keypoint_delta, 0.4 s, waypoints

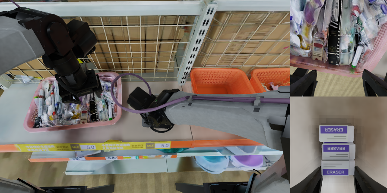R 45 527 211, 4 95 30, 100 -2 -8, 41. L -189 382 232, 0 100 -1, 93 0 37, 61. Camera 554, 0 85 53, 100 0 0

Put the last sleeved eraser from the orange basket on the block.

R500497501476500501517501498 L500500500504500502496500498
